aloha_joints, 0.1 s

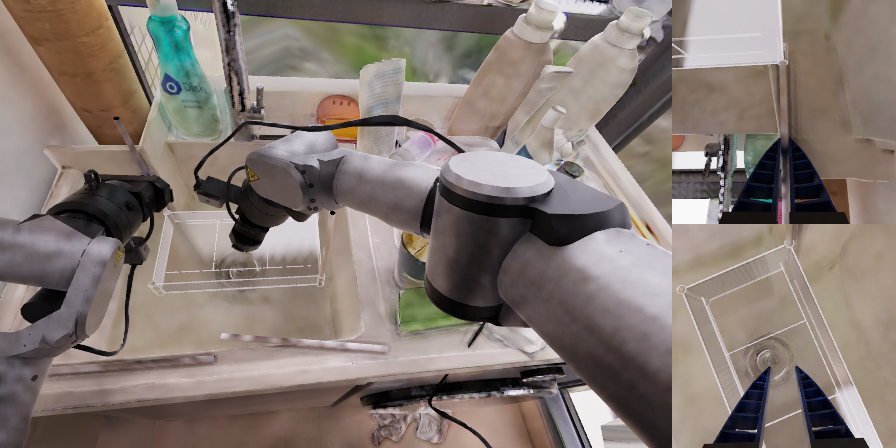R joints -77 -7 76 -36 93 -49 62, 459 96 -83, 14 37 -92, 93 -37 -1, 31. L joints -11 18 -3 -101 -176 -44 76, 539 257 15, 86 1 -52, -1 100 0, 9. Camera 115 7 507, 53 -15 -83, -10 -99 12
[-0.194, 0.314, -0.060, -1.767, -3.068, -0.764, 1.334, 0.09, -1.344, -0.127, 1.327, -0.623, 1.632, -0.851, 1.085, 0.30]

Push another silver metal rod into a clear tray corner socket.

[-0.192, 0.316, -0.060, -1.752, -3.056, -0.748, 1.334, 0.00, -1.343, -0.118, 1.324, -0.605, 1.628, -0.851, 1.071, 0.30]
